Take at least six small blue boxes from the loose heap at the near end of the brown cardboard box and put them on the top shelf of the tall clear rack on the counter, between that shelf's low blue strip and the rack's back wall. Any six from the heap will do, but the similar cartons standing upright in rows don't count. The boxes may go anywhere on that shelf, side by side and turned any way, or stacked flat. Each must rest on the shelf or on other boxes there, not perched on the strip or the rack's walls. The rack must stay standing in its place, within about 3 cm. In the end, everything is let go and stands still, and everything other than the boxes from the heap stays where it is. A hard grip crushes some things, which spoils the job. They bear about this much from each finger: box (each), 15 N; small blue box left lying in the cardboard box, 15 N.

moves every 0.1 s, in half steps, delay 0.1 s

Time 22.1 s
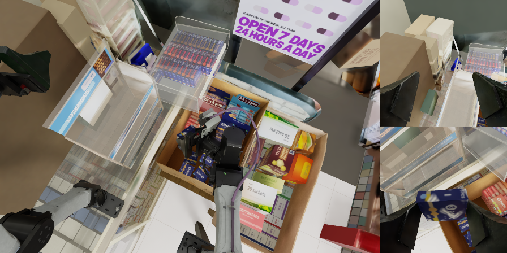C572 R491673303431531565572534561069 L416584320510508599600500490087

R443360539577454497500
R440370534575454498500
R431374531573458496500
R427372532571460497500
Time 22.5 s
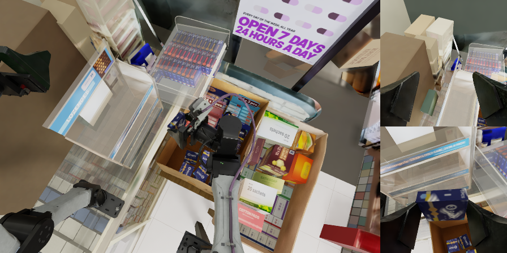C572 R481659310417515554556518581069 L416584320510508599600500490087

R429382530563468497500
R438396526555478498500
R455416518545486498500
R463428516538492498500
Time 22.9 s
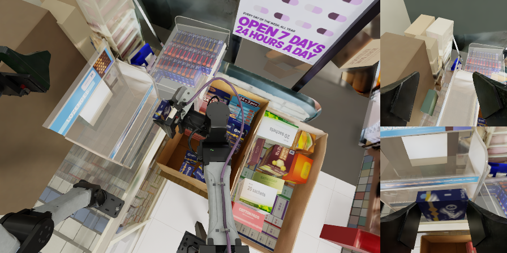C572 R471650315411507544545506589069 L416584320510508599600500490087

R471434517533496499500
R473438518531498499500
R479442517529500500500
R485446518528502498500
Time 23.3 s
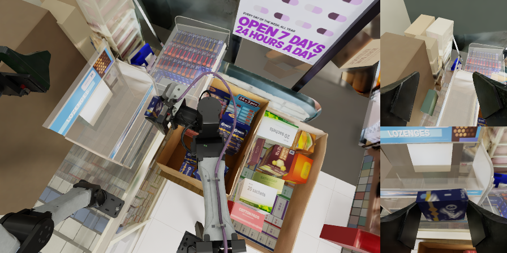C572 R466648316409506541541503591069 L416584320510508599600500490087

R487448517526502498500
R487450515526504498500
R488454513524504499500
R490458512522504499500
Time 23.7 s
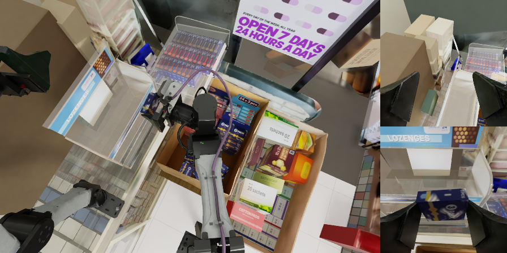C572 R464646317409505541541501591069 L416584320510508599600500490087

R493458514522502499500
R497458513522502499500
R498460509522502499500
R499460506520504500500
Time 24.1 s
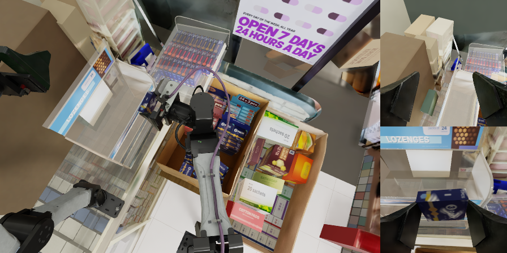C572 R462646318409505541541501591069 L416584320510508599600500490087

R501458506522504499500
R501460506522502499500
R501460504522502499500
R501460504520502500500
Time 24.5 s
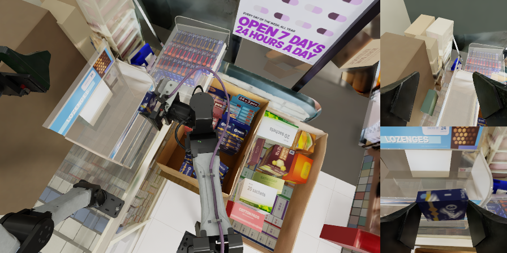C572 R462646319409505542542500591069 L416584320510508599600500490087

R500462502518502500500
R500466500516500501500
R500474498513500501500
R499480496508500500500
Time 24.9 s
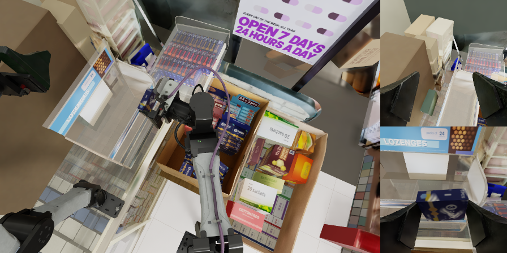C572 R462643320410503542542495590069 L416584320510508599600500490087

R501486496
R501490494
R501490496
R501490496
